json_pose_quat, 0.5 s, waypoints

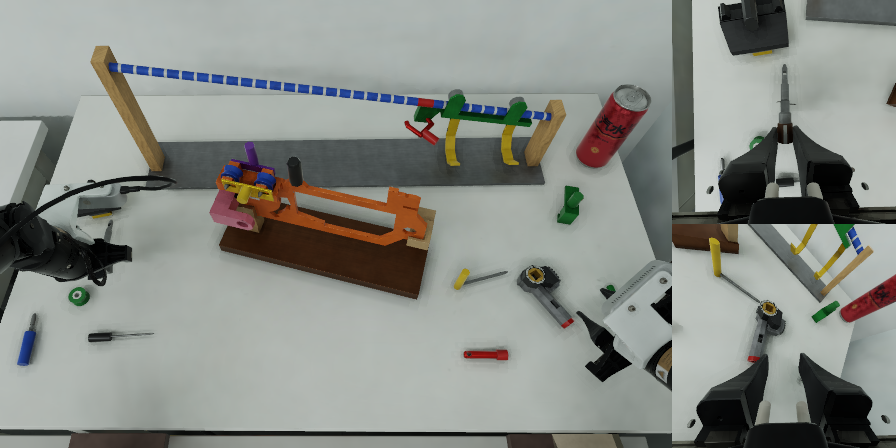R 241 -356 49, 74 19 -65, 57 -69 45, 36. L 303 353 53, 30 3 -95, 8 -100 -1, 18. Camera -4 -7 705, 50 2 -87, 1 -100 -1
{"right": {"position": [0.241, -0.356, 0.049], "rotation": [0.079, 0.823, 0.384, 0.412], "gripper": 0.036}, "left": {"position": [0.303, 0.353, 0.053], "rotation": [0.011, -0.988, -0.040, -0.150], "gripper": 0.018}}

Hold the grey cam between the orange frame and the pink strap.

{"right": {"position": [0.231, -0.334, 0.050], "rotation": [-0.053, 0.834, 0.281, 0.473], "gripper": 0.035}, "left": {"position": [0.303, 0.353, 0.052], "gripper": 0.004}}
